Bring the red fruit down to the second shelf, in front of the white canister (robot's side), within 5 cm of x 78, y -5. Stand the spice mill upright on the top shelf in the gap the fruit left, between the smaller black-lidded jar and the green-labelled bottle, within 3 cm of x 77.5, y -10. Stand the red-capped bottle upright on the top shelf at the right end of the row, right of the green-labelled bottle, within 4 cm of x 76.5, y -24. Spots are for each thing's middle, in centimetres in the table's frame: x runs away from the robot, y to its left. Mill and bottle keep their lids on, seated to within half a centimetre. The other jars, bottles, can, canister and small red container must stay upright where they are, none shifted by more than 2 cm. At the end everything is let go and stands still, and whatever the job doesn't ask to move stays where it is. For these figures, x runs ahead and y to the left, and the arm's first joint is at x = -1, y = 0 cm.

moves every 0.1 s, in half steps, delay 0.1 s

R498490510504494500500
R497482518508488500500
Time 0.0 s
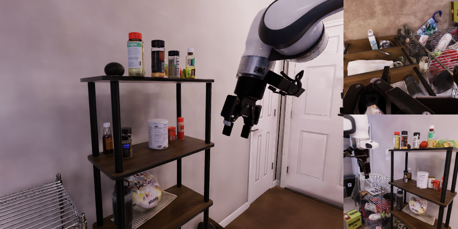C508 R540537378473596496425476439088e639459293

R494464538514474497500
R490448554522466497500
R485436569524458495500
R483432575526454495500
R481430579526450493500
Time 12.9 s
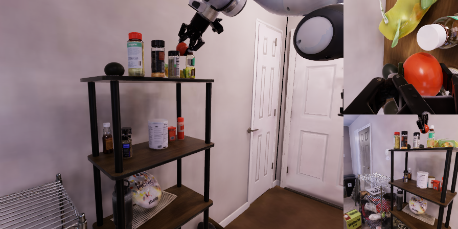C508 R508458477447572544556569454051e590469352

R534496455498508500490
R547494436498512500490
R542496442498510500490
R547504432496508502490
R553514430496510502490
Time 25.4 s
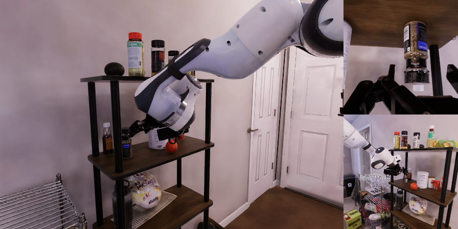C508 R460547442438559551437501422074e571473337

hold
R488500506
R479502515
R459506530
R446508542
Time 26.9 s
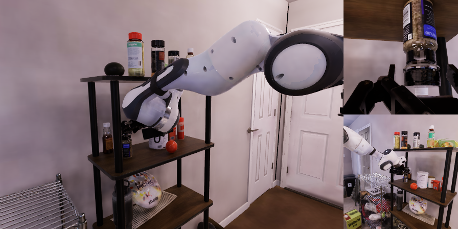C508 R445550453438560551437501422074e558487341

R494498506498500500460
R498496504498500500460
R500496504498500498460
R500496504498500498460
R500498504498500498460
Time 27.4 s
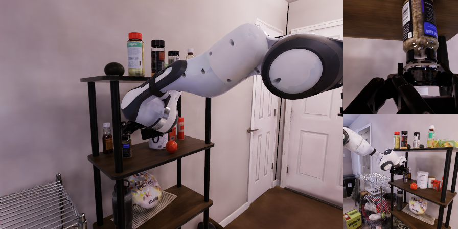C508 R444549453438559551437501422051e558488342

R502498504498500498460
R502498504498500500460
R502498504498500500460
R502498504
R502498504
R502498504
hold
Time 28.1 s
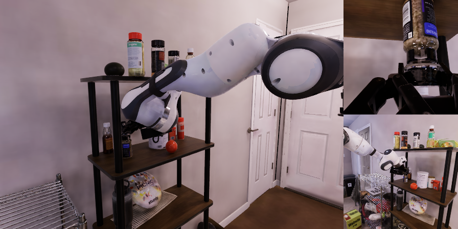C508 R444550454438559551437501422051e558488342

R504490498
R506482494
R508478490
R510472488
R510472488
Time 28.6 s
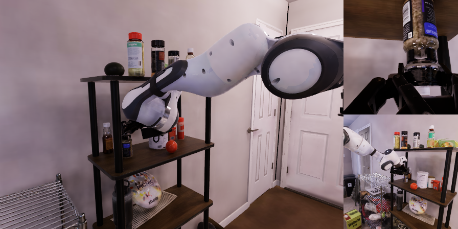C508 R444549454438559551437501422051e558488342

R512476488
R512480488
R512486488
R512488488
R512488488
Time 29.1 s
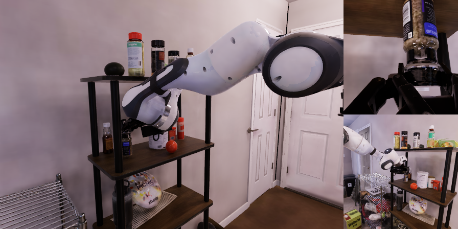C508 R444547454437559551438500422051e559487342

R512488488
R512488488
R512488488
R512492490
R508496492
R506500494
R504502496
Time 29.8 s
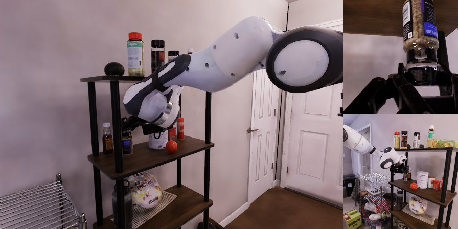C508 R446546453437560550438500422051e560485341

R502502496
hold
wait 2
R514496489
R525494479
R547488462504502504490
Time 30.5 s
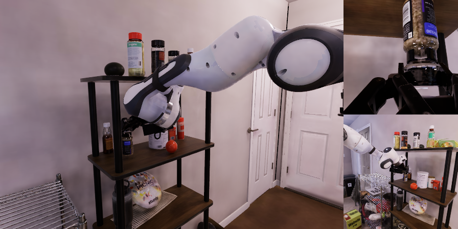C508 R446546452438560550438500422051e561483340

R564482449506500506490
R560484450506500506490
R570480445506500504490
R580476447506502504490
R588474442506502504490
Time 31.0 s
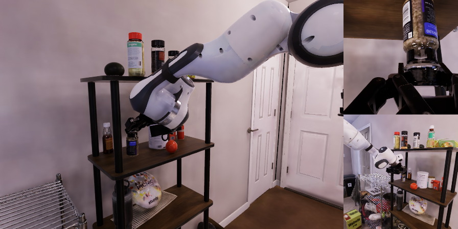C508 R456544444436557552436499423051e569475338

R572480455506502502490
R578474459506506500490
R585470465504510500490
R593468462504516500490
R575474467504512498490
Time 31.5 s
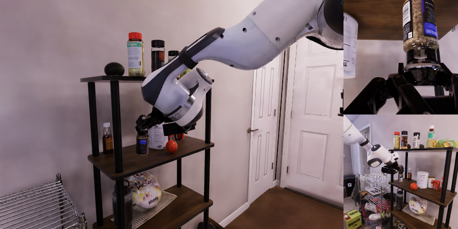C508 R469540437437556555433498426051e580466335

R577468471502516496490
R569472477504516500490
R557482486502514498490e499488428
R542488490502512496490e485496423
R528478495504510494490e477502415
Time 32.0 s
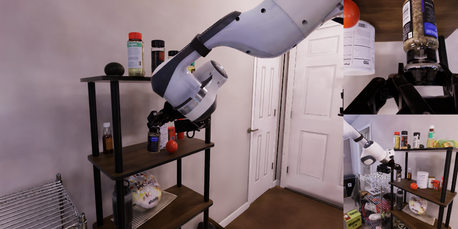C508 R481537433442556559427497432051e584462325

R528472495504510492490e472506397
R526460495506512492490e474508397
R522454495506514494490e476508405
R542438496506520494490e473516379
R542432498508520496490
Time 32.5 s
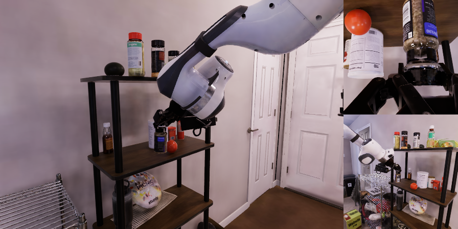C508 R486535431446560559424496435051e583462313

R566408501508526496490
R573378511510528496490
R581350517512528496490
R575330523514524495490
R547366512516518495490
